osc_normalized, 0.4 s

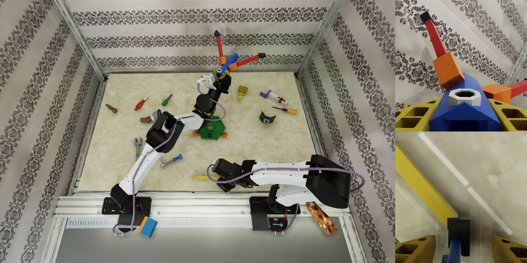R 109 -115 21, 23 20 -95, 71 -71 3, 49. L 539 -109 233, 81 -39 43, -57 -69 45, 38. Camera -173 -11 966, 49 2 -87, 0 -100 -2

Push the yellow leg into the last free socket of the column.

[0.005, -0.002, 0.001, -0.002, -0.003, -0.005, -0.07, 0.000, 0.000, 0.000, 0.000, 0.000, 0.000, 1.00]
